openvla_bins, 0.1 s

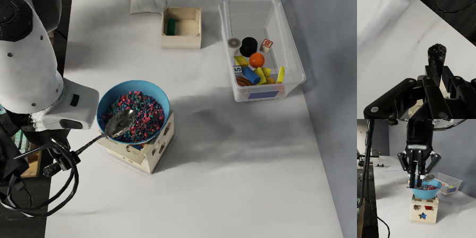R -225 79 642, -9 56 82, -66 -65 37, 20. Camera 884, 0 -46 -89

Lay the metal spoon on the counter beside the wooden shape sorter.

125 139 124 128 130 130 0
